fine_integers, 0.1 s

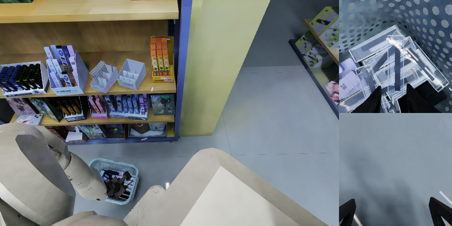R 473 -328 52, 77 -6 -63, 3 -99 13, 89. L 59 406 63, 37 -5 -93, -14 -99 0, 30. Base. Head 40 58. Camera 106 86 1156, 41 35 -84, 65 -76 0
47331,-32755,5189,27437,1299,12980,8905,5858,40557,6347,30494,-2085,5915,3020,0,0,0,7030,10163

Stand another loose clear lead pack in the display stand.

47324,-32755,5201,27441,1291,12971,8892,6088,40635,6158,30506,-2101,5950,3116,0,0,3,7029,10163
